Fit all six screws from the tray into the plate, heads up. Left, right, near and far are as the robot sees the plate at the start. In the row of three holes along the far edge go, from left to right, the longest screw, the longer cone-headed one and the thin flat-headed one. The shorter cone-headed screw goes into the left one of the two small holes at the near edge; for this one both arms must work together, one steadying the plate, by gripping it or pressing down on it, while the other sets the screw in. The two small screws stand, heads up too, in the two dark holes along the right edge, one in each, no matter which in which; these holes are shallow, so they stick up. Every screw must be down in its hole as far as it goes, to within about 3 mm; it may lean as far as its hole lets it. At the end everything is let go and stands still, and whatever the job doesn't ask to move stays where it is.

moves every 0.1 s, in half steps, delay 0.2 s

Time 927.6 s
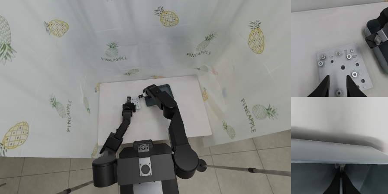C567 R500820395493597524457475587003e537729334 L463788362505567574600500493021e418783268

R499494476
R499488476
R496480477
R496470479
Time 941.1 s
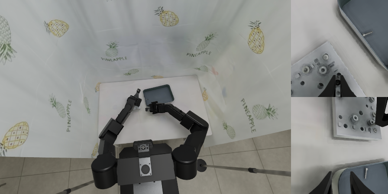C567 R498806358436571529489454588023e592751307 L476802372517591539592500460005e418769293

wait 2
L500500498
L500502498
L500506496
L500512498
L500516496
L498518496
L498514498e491494505
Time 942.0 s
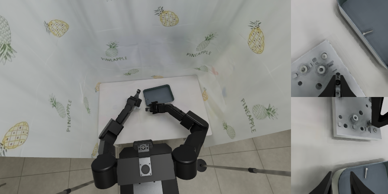C567 R498806358436571529489454588023e592751307 L476804371517590539592500460005e418769292

L496508500e491492507
L494500503
L493496507
L493496507
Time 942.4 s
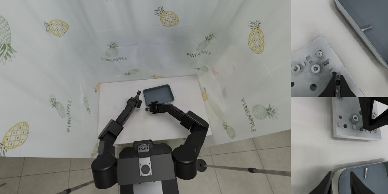C567 R498806358436571529489454588023e592751307 L477807370518590539591499459005e417769292

L493496507
L493496507
L495496506
L498496504
L500498502
L502496502
